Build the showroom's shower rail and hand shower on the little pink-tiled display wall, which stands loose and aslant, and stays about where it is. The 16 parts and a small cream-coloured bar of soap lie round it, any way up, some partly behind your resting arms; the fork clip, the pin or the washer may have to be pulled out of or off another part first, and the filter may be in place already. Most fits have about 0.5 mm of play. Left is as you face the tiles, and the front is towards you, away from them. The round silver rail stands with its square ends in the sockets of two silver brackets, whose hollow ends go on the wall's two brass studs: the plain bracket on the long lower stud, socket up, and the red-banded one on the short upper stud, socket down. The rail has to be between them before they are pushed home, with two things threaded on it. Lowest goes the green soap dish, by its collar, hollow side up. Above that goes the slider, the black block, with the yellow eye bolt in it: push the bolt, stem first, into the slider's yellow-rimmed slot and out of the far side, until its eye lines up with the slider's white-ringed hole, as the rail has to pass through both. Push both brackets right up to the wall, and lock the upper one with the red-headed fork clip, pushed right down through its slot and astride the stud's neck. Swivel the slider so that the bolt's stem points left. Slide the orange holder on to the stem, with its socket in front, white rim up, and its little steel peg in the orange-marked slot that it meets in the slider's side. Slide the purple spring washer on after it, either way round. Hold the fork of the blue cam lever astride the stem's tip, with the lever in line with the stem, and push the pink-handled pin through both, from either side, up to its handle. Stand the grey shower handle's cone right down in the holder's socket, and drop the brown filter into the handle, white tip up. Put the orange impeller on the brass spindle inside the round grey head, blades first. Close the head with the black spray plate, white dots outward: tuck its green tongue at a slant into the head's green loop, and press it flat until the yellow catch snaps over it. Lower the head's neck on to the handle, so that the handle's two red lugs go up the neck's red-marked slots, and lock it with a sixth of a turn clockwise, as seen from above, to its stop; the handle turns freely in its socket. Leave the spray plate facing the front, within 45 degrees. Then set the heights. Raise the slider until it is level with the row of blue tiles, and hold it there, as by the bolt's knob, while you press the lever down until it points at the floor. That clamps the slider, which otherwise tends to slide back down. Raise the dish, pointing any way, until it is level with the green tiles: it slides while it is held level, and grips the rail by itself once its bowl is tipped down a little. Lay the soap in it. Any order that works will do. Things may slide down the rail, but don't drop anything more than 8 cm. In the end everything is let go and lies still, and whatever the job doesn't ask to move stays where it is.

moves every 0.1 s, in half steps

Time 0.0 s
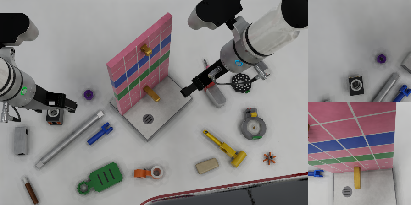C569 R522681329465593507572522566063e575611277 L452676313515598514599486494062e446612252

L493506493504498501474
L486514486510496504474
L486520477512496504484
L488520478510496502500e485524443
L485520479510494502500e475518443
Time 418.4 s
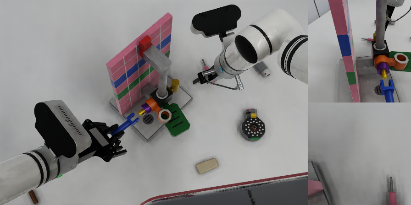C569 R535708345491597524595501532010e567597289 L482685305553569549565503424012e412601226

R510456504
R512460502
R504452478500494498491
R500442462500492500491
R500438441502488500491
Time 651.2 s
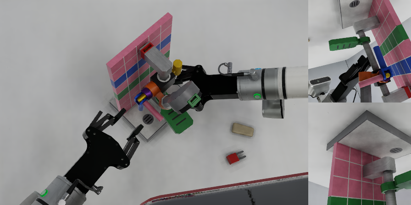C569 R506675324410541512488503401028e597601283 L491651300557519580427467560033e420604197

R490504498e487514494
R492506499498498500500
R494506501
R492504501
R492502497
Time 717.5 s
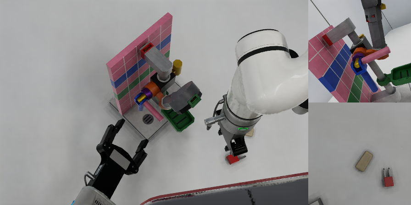C569 R536679297506600502531500405027e573565301 L490679303540528587570552451058e432616206

R502512486502496490500
R500512490504494488500e481534495
R500512490504494488500e483542493
R503512484502496490500
R502510488501498492500
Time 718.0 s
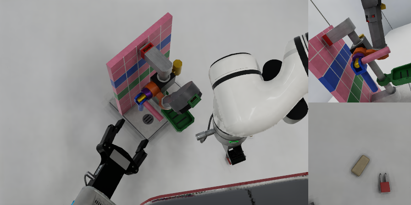C569 R537682295515599505535499406027e568571300 L490679303540528587570552451058e432616206

R499508492503496492500e489534492
R501508494503496492500e493540491
R502508490
R501506492501498496500
R499506496503498494500
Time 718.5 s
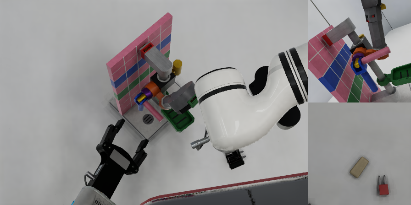C569 R537683294520598508537500407027e566577298 L490679303540528587570552451058e432616206

R499506494503496494500e494540487
R499506496503496494500e500546486
R504510490501500494500
R501508492501498494500
R499506494501498494500
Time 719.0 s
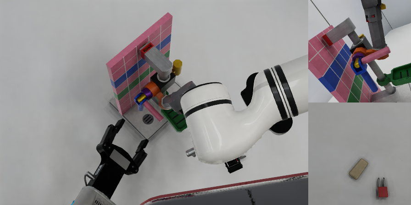C569 R537685293525596510539500408027e563583296 L490679303540528587570552451058e432616206

R501504496503498494500e494534485
R501504494503498494500e499538484
R504508490501498494500
R499508492501498494500
R499504496
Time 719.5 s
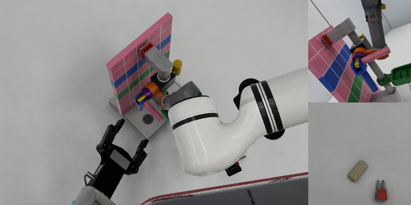C569 R537686292529595513540500409027e561589293 L490679303540528587570552451058e432616206

R498502498e499516492
Re503514492
R501502496
hold
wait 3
R504512501500498500505
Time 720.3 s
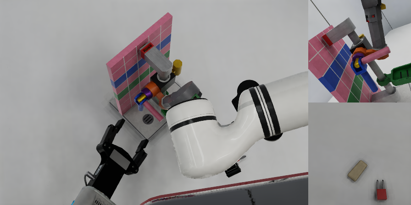C569 R537686292530595513541500409028e561591292 L490679303540528587570552451058e432616206

R508524503500498500505
R510528502
R508528501
R508530501e511530484
R508530503e511532482
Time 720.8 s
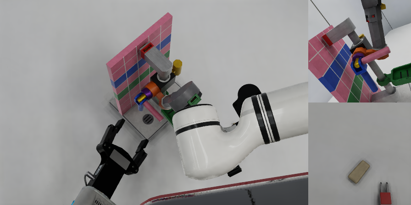C569 R539693293529595514542500409031e563595290 L490679303540528587570552451058e432616206

R509520497
R506520499
R506524501
R508524503
R506522501
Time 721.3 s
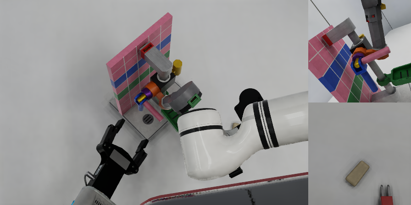C569 R541698294530595513541500409031e564598288 L490679303540528587570552451058e432616206

R506520501e507520485
R504518501e507522485
R506516499
R506514499
R504514501
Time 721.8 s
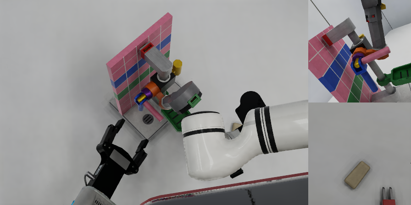C569 R542702294530595513541500409031e565601285 L490679303540528587570552451058e432616206

R504512501
R502510500
R504510501
R504510501
R504510501
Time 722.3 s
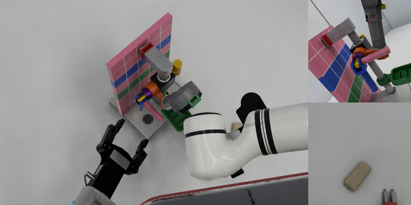C569 R543705295530595513541500409031e565602285 L490679303540528587570552451058e432616206

R502508498
R500506498
R500506500
R502506500
R504506501
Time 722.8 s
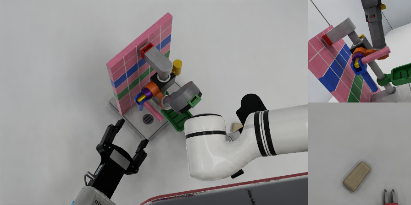C569 R544706295529595513541500409031e565603284 L490679303540528587570552451058e432616206

R502506500
R502508500
R502508500e502510490
R502506500
R504506499
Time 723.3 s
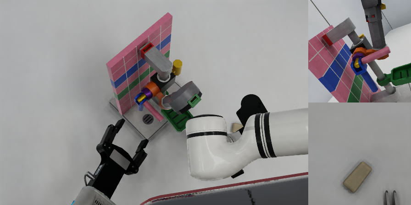C569 R544708295529595513541500409031e566604283 L490679303540528587570552451058e432616206

R502506498
R502504500
hold
hold
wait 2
R500502500500500500468
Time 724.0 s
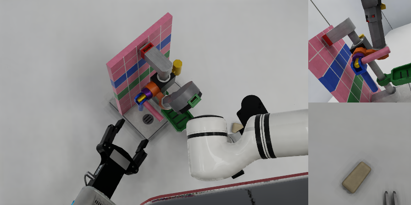C569 R544708295529595513541500409026e566604283 L490679303540528587570552451058e432616206

R500500500500500500468
R500500500500500500480
R500500498500500500481
R500500498500500500481
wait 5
R500480500 L502478502491502494500
R500458500 L505456507481502491500
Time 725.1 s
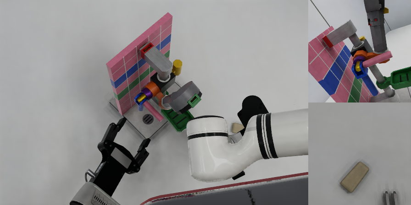C569 R544706294529595513541500409019e567604284 L491676303542530586571548448058e431615204

R503454505 L499446508477500490500
R507462505 L502456500475500490500
R525450496 L502460500475500490500
R540436491 L506462501475500490500
R539448494500492498490 L510462502476500488500
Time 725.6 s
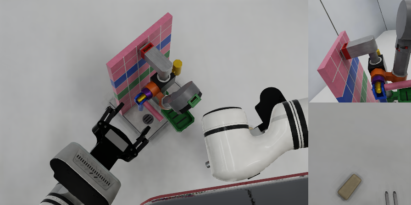C569 R549693293529595513542500409019e574599288 L491664305545544578574530440058e435613194

R529466499498482500490 L510466502475500490500
R514480498494472501490e532494503 L507470505477498492500
R512486502494466501490e530496501 L509472508477498492500
R506494501498480502490 L507482505487500496500e493510527
R506492503498478500490 L507480505488500498500e480508535
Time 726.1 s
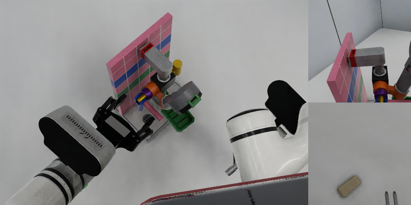C569 R552689292526595516562496422019e581597290 L493658306547554569578512438058e443617197

R504488503496468501490 L504482503480500497500
R501486506496464501490 L507478509479500494500
R503486507496464499490 L511482510479500494500
R501484508496462499490 L511484508479500494500e469502574
R501484508498462502490e524490502 L511486508478498496500e461496577
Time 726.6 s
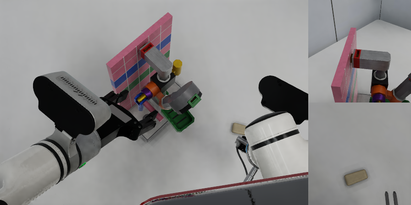C569 R553686292520596519585493447019e584592292 L494655308549565558580494440058e439619211

R498484510498464502490e525494498 L503492507490500500500
R501484508498464500490 L501496504
R498482512500464500490
R496482513500464498490 Le478492509
R495480515500462498490 Le474490510
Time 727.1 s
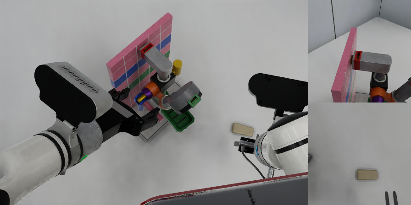C569 R552682294513596523597492479019e589588294 L495654308549566556579492440058e435618216

R494480513500462498490e520490499
R493480515500464498490e523496496
R494482513500464498490
R493480515502464498490
R491478517504464499490 Le484492510
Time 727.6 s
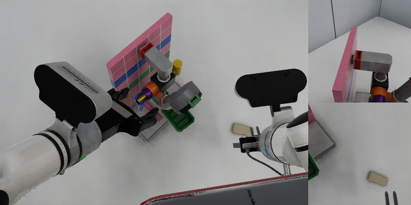C569 R551677297507596527599490513019e592584295 L495654308549566556579493440058e433617216

R491478519504462499490e516484501 Le482492509
R491478519505462497490e518488499
R491480519505466497490
R489480518505464497490
R486478520505464497490
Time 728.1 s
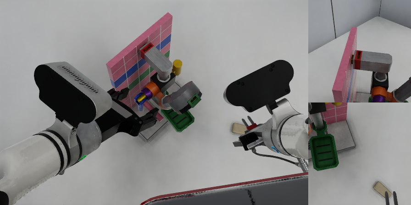C569 R548672301500595531588485546019e595579296 L494654308549567556579493440058e431617217

R486476520505464497490e514484500
R486476522507464495490e517490497
R488478520507466495490
R492486513504480499490
R492486513504480499490
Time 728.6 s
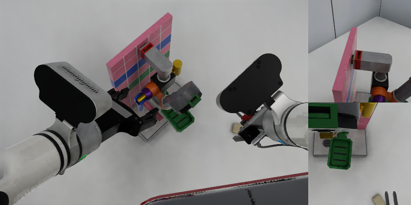C569 R545667305494594534571480567020e597575296 L494654308549566556579493440058e431616217

R489482516507468495490
R489486514507478497490e509498497 Le491496507
R489484514507480497490e511502496 Le491496507
R488484512507472495490
R490486512505480497490
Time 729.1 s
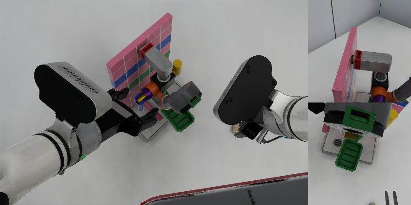C569 R543664308489592537553474581020e599572296 L494654308549567556579493439058e430616217

R489484516507480497490
R487482518509470495490
R489486514507478497490e511496498
R489484514507480497490e509498497
R487484516509474495490
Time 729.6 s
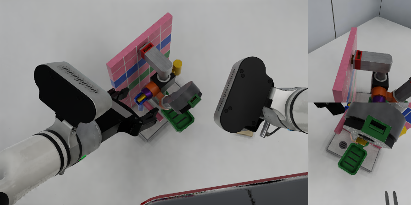C569 R540660311485591540533467588020e600569296 L494654308549566556579493440058e430616217

R487486514507480497490
R487484514509478495490
R485482518511472494490
R487484514509478495490e507496497
R487484516509478495490e509498495
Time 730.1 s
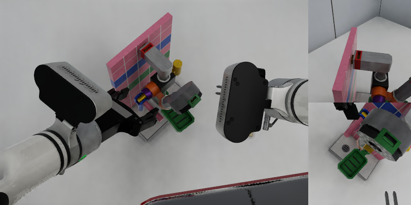C569 R537656314480588543512459590020e600565296 L494654308549566556579493440058e430616217

R487484516509474493490
R487486514507482497490
R489484516509480495490
R487484518513472492490
R487484516511480496490e507500497
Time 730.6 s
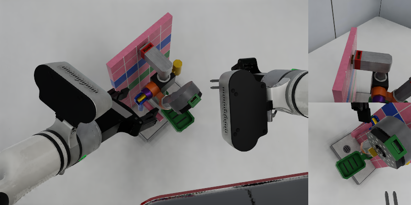C569 R534653318475586545490451587020e601562296 L494654308549566556579493440058e430616217

R486484514509480495490e509504497
R486486514511474494490
R488488512509482495490
R489486516511482494490
R483482519515472492490
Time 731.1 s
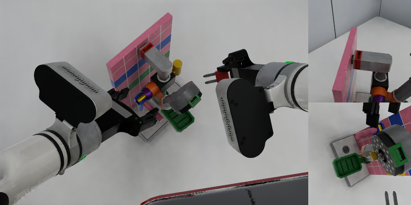C569 R530650320471583547470445578020e602561296 L494654308549566556579493440058e430616217

R487486516511480496490
R487486516511482494490e507502497
R485482518516474490490e505502497
R488488510509484495490
R488488512511482496490
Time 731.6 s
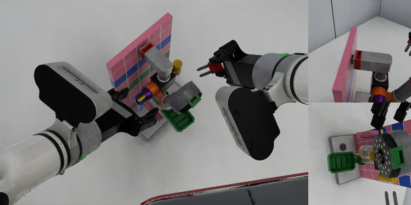C569 R527647323467580550453440565020e602560295 L494654308549566556579493440058e430616217

R483484517518472491490
R489488514511482494490
R487486514511484494490e504506499
R483484517518474491490e507508497
R481484517520472489490
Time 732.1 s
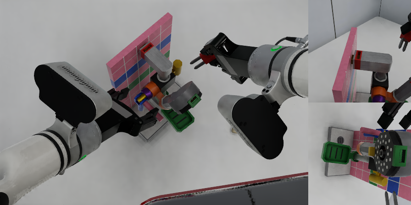C569 R524643327462576552436437544019e603559295 L494654308549566556579493440058e430616217

R481484515520472489490
R479482517522470490490
R479482517522470488490e504508499
R481482517522472488490e504514499
R482488513520474489490
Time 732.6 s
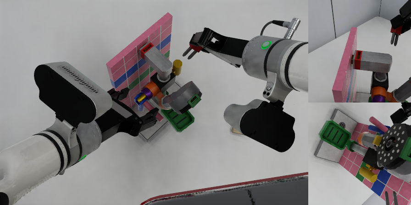C569 R519640330456570556421440513019e603560295 L494654308549566556579493440058e430616217

R480490511522474488490
R480486513524474488490
R478486510524472488490e507522497
R480488509525474486490e511530496
R483494507522478488490
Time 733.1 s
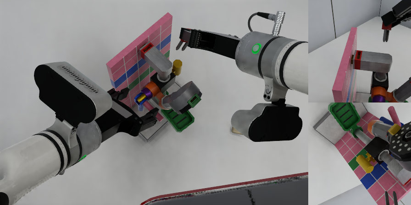C569 R514637333450564559415451480019e603563295 L494654308549566556579493440058e430616217

R481492507522476488490
R481490507525474486490
R481490507525476486490e509534493
R487494504515486492490e516544489
R494502501511490496490
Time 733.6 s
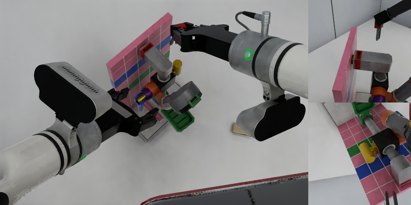C569 R510635334446558560416467457020e604568294 L494654308549566556579493440058e430616217

R490498500518484489490
R489496502516486490490e505530493
R488496502515488492490e510540488
R492502501515488492490
R490500498516486490490
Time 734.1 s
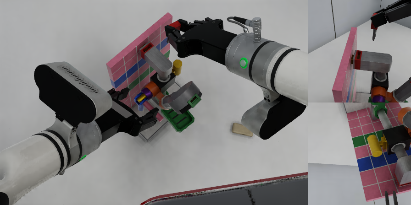C569 R508634334443554562421483441019e606576291 L494654308549566556579493440058e430616217

R492500501515488492490e519582461
R490502498515490494490e516592452
R493510493509494495490
R493508493507494495490e501548470
R494498499504496499490
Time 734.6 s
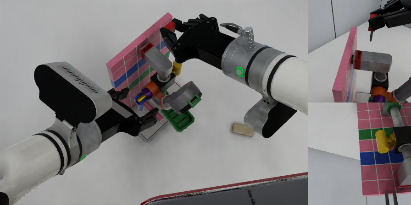C569 R506634334440550563426496433019e609592282 L494654308549566556579493440058e430616217

R496498499
R494498501502498498490e494524485
R494498501e493530483
R494502497
R494500499500500500490
